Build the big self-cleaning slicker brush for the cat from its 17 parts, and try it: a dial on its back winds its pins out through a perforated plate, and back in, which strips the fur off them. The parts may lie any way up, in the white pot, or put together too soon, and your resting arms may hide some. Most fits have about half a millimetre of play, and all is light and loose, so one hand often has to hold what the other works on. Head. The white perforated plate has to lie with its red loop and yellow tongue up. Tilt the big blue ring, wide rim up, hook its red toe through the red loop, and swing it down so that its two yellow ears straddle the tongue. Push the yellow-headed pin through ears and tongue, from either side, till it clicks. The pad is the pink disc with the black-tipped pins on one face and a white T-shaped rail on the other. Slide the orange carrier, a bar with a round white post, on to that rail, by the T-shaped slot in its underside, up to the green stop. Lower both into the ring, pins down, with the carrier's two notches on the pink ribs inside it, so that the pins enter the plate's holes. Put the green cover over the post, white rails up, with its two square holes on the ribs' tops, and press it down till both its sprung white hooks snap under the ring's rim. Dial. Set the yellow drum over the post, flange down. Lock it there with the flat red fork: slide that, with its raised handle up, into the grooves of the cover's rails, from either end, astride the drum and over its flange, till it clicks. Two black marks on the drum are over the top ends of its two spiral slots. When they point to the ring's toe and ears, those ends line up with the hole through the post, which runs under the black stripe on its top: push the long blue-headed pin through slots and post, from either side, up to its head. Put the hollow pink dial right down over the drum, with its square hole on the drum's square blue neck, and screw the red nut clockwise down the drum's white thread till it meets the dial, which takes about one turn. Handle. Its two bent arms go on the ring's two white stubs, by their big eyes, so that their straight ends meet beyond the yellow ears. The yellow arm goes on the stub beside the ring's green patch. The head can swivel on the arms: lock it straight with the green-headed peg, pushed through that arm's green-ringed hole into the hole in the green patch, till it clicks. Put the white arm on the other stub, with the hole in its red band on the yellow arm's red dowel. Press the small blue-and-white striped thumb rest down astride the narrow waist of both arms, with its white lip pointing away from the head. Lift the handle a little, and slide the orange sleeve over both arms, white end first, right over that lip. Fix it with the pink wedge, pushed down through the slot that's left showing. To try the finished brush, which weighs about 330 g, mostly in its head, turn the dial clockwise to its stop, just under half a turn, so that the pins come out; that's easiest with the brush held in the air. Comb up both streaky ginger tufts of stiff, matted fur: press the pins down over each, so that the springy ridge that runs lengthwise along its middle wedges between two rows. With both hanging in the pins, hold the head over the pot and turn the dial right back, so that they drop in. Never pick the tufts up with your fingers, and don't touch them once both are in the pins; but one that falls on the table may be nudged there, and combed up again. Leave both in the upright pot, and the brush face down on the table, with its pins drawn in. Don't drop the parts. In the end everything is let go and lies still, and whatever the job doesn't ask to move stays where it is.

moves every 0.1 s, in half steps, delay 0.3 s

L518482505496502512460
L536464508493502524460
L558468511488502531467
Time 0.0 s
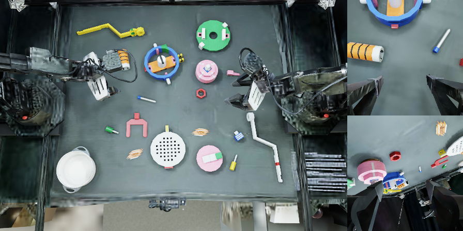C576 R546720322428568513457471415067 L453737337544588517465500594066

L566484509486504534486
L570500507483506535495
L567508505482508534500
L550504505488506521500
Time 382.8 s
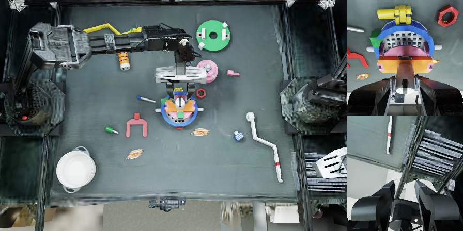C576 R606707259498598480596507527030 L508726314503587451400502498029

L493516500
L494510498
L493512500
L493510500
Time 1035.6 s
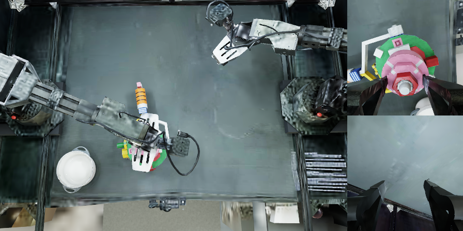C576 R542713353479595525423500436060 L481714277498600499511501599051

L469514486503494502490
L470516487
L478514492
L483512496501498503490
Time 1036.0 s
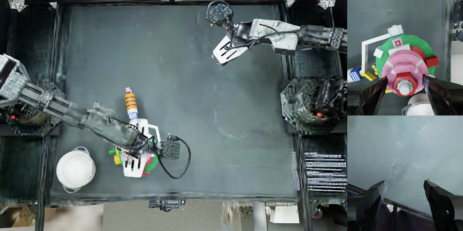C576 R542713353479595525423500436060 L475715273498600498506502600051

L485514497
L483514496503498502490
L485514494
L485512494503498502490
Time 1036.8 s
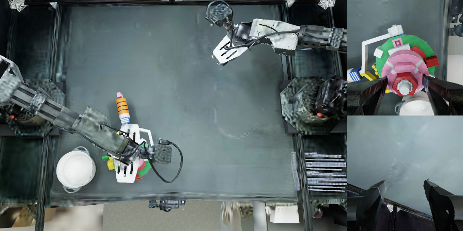C576 R542713353479595525423500436060 L470716270498600498502502600051

L493512503
L495510504
L494510501
L494510501
L496508502
L496510502
L495510504
L494510501
L496510502
L496512502
L496510502
L495512504
L496512502
L496512502
L496512502
L495512504
L494510501
L495512504
L496510502
L495510504
L496510502
L496512502
L494510501
L495512504
L496512502503500499490
L494516505
L493520507
L491522506
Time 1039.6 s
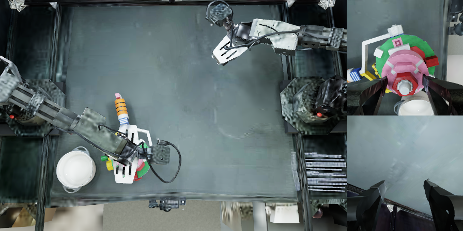C576 R542713353479595525423500436060 L470716270498600498502502600051

L491524506506502502490
L494520505
L494514505
L496512502
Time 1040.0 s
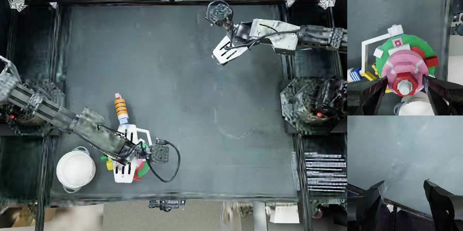C576 R542713353479595525423500436060 L469718271499600499502501600051

L495514504
L493514503
L495512504
L495512504
L496512502
L495512504
L496512502
L495512504
L495512504
L494510501
L496512502
L496510502
L496510502
L496510502
L496510502
L496510502
L496508502
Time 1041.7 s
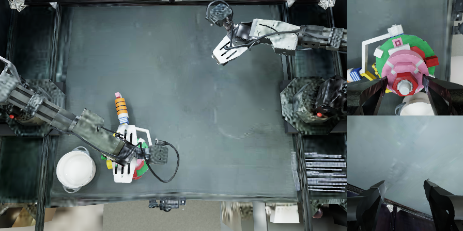C576 R542713353479595525423500436060 L469719271499600500503500600051

L497510501
L497508501
L499508502
L499508502
L499508502
L499508502
L496514502
L496516502
L498518503
L496520502
L496522502
L495522504
L498522503
L498522503
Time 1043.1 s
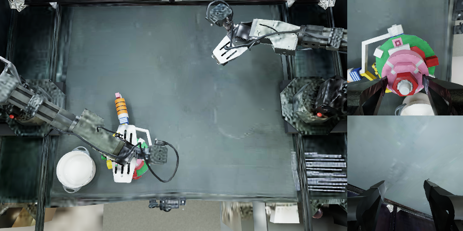C576 R542713353479595525423500436060 L468720271499600500503500600051

L498520503
L498520503
L498522503
L498520503
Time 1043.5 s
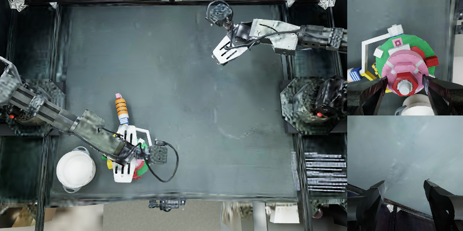C576 R542713353479595525423500436060 L468722271500600500503500600051

L498520503
L498522503
L496520502
L497522501
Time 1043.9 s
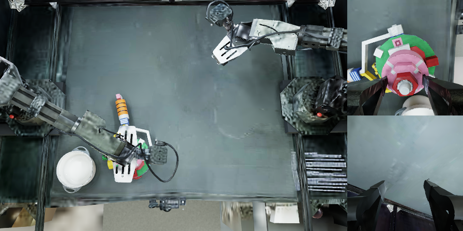C576 R542713353479595525423500436060 L468723271500600500503500600051

L498524503
L495522504
L493526503
L495528504
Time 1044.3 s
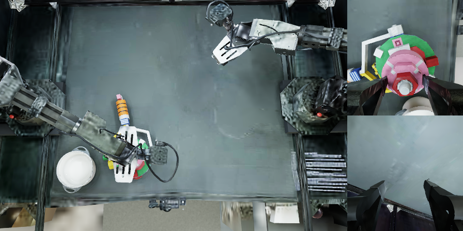C576 R542713353479595525423500436060 L469724271500600500503500600051

L500500500500500500490
hold
hold
hold
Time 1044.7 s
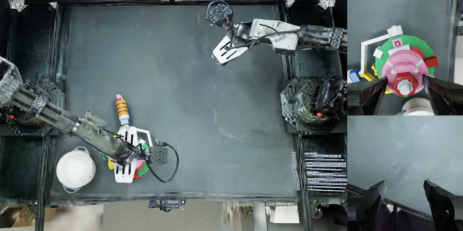C576 R542713353479595525423500436060 L469724271500600500503500600051

hold
L500494500
L500486500
L501476498
L504470498
L505460496498506496490
L506450495496510495490
L503442495496520495490
L503440495498526496490
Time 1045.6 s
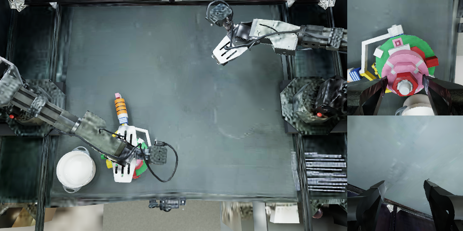C576 R542713353479595525423500436060 L468722272498600501503499600051

L499440494498528496490
L499440494498530496490
L501438496498530496490
L502436497498530496490
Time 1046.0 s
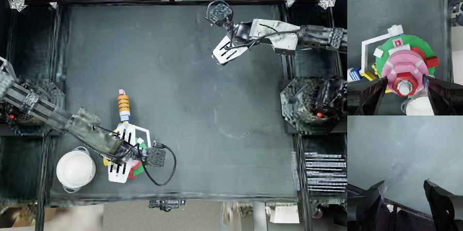C576 R542713353479595525423500436060 L467714272499600501516499599051

L502454497498520496490
L505472496498510496490
L507484497498504496490
L508486496498502496490
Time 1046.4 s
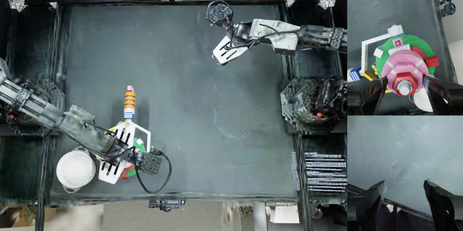C576 R542713353479595525423500436060 L466707272498600501532500595051

L508486496496502495490
L508486496496502495490
L508486496496502495490
L507488497
L505488496
L504490498
L506492499
L506494499
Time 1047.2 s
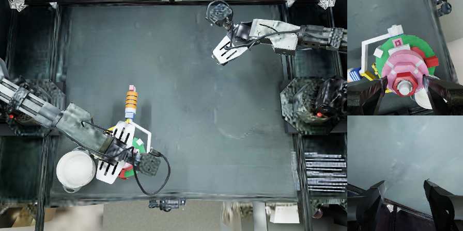C576 R542713353479595525423500436060 L466705271499600500533500594051

L504496498
L503496499
L503498499
L504496498
L503496499
L504496501
L503496499
L503496499
hold
L503496499
L503496499
L503496499
L503498499
R484496477499488504506 L489498498500508500490
R467490453500476507506 L475498497500518500490
R467490453500476507500 L473500496502516501490
R463486445500474507500 L465506495502522501490
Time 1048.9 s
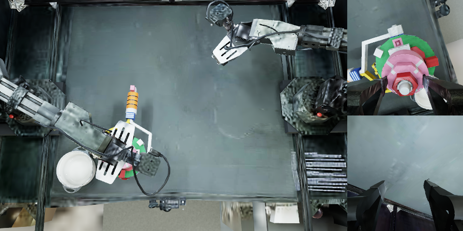C576 R542713353478595524424499435062 L466705271500600500534500594051

R458484442499472509500 L460506499503528502490
R461482451500476510500 L467508499503522502490
R457480446500474510500 L465508498503524502490
R450478441500470510500 L461508500503528502490
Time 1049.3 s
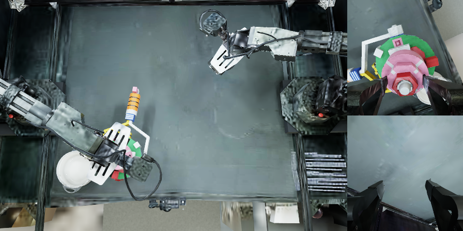C576 R537713343473594520435497424065 L461704270501600499546500589051

R458482452499476509500 L467508502503524502490
R454486447499476509500 L465508498502526504490
R447486444500472510500 L463510501503528502490
R452488447502474508500 L466510501503524502490
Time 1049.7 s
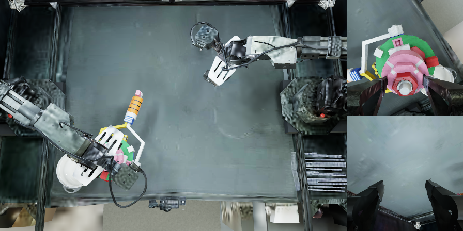C576 R530710334466593515448495415065 L456703269501600500559500581051

R448490445502474508500 L467508499503524502490
R442490443500474510500 L466510501505526503490
R443492446500476510500 L467510502505524503490
R441492442500474510500 L466512501504526505490
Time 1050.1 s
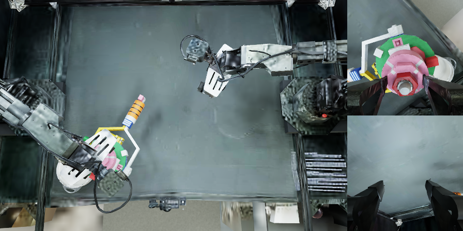C576 R524709326461591510461494408065 L451703269501600500571499571051

R437492440502472511500 L463510501502528504490
R441492442500474510500 L464512499503524502490
R437492440500476510500 L462512498505526503490
R436490438501474513500 L462512498505528503490
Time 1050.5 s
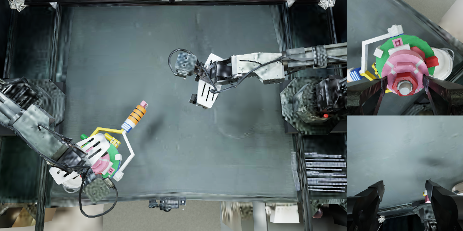C576 R515709317456590505476493403065 L446703268501600501581499558051

R439490441501476513500 L466512501504526505490
R437490440501474513500 L464512502505526503490
R433490439499474512500 L462512503505528503490
R442492447500478510500 L466512501505524503490
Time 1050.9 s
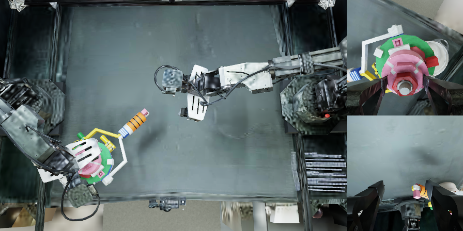C576 R505710308451587499491494401065 L440703267502600501589498545051

R438492450499478512500 L462514498505526503490
R430496449501474513500 L460516502507528505490
R447494464500482510500 L467516502505520503490
R449494465500482510500 L468516500505518503490
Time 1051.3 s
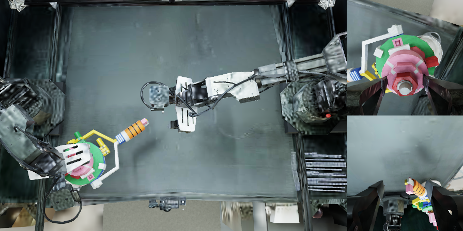C576 R496710299448585493506495400065 L435703267502600501595498531051

R441494462499480512500 L464520502504520505490
R453492470498486511500 L473518501505516503490
R456492472498488511500 L474518499505514503490
R456490472499486512500 L476520500505512503490
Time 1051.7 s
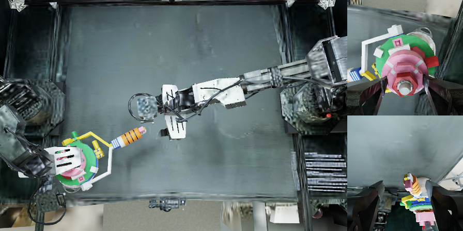C576 R487712294446583487519497402065 L430703266502600502598498518051

R454492471499484512500 L476520503505512503490
R466486479499490509500 L483518503505508503490
R469482481497494508500 L491516503505504503490
R470484480497492508500 L495516504
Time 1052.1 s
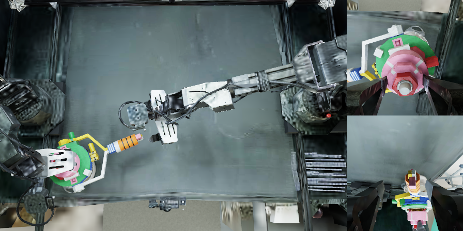C576 R480714290445582483527499404065 L426704266502600502599498510051

R474486482497492508500 L497516505
R479486481498494506500 L497514505
R480482484498496506500 L497514505
R479482485499494509500 L497514505
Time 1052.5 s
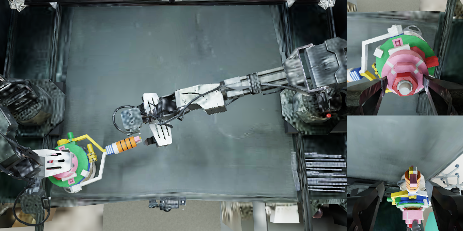C576 R477715288444581481531499405065 L425705266502600502600498509051

R481484485500494507500 L497514505
R480482486497496508500 L495514504
R483482483498496506500 L495514504
R486480488498496506500 L497514505
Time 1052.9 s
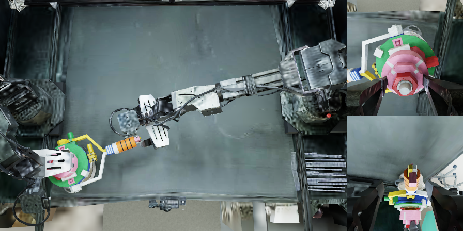C576 R474716287444580480534500406065 L425705266502600502600498509051

R491480489497498505500 L496514502
R494480491 L495514504
R494480491 L497514505
R492480494 L496514502
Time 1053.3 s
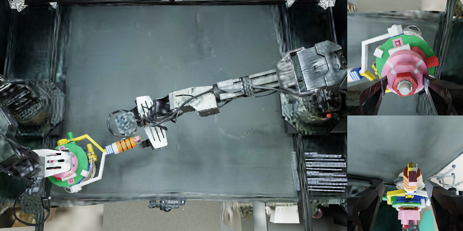C576 R473716287443580479535500406065 L425705266502600502600498509051

R493480493 L496514502
R493480493 L498514503
R492480494 L497514505
R493478493 L497514505
R493480493 L495514504
R493480493 L496514502
R493480493 L497514505
R493478493 L498514503
R493478493 L496514502
R496482492 L496514502
R496484495 L497514505
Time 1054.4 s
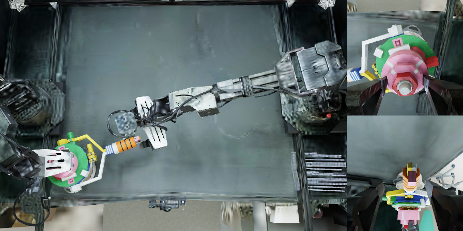C576 R473716286443579478535499406065 L425705266502600502600498509051

R499490497 L498514503
R499490497 L497514505
R499490497 L496514502
R499490497 L496514502
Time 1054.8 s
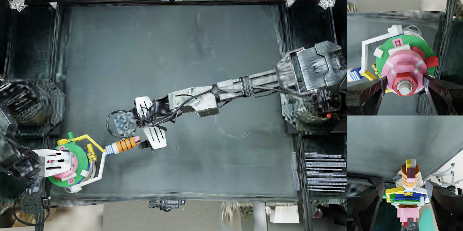C576 R472715286443579478535499406065 L425705266502600502600498509051

R498490499 L497514505
R498488499 L496514502
R499490497 L497514505
R498490499 L498514503
R499488497 L498514503
R490504493 L495514504503500502490
R481522492 L497512505
R475530487 L494518505
R476534489 L493520507
R475526487501498503500 L493522507
R476526486 L493522507
R484518491 L493520507
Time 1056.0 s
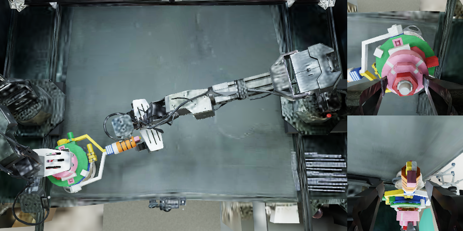C576 R469719284442579478536499407065 L425705266502600501600498509051

R486516493 L493520507
R486510493 L493522507
R488510496 L494520505
R491508496 L495518507
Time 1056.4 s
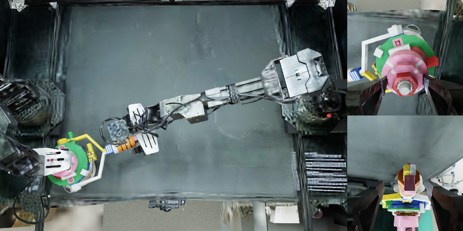C576 R466723283442578477536500407065 L424706266502600501600498509051

R489506495 L497516505
R489506495 L497516505
R491508496 L497514505
R491506496 L497516505
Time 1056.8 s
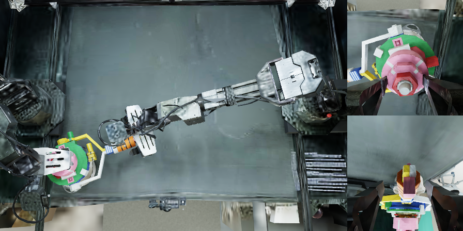C576 R464725282442578477536500407065 L424707267502600501600498509051

R491506496 L497516505
R492502497 L497516505
R495500497 L495514507
R497496498 L495516507
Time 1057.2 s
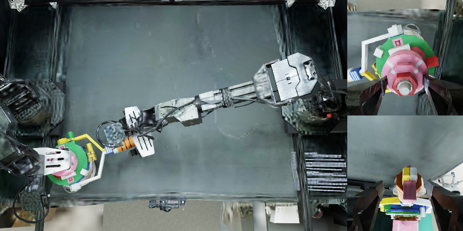C576 R463727282442578477536500407065 L424707267502600501600498509051

L497514505
R499496497 L497516505
L498514503
L497516505
R498496499 L497514505
L497516505
L497516505
L497516505
R499496502 L497514505
L497514505
R499496502 L497516505
L497514505
L497514505
L497514505
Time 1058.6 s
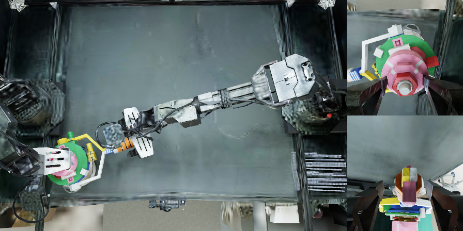C576 R463727281442578477536500407065 L424707267502600501600498509051

L497514505
L497516505
L497514505
L498512503
L498514503
L498512503
L499512502
L499512502
L498512503
R499500502500500500460 L499512502
R500500500500500500460 L498512503
R500500500499500502460 L498512503
R499500502500500500468 L497512501
R500500500500500500470 L499512502
R502500501500500500470 L498512503
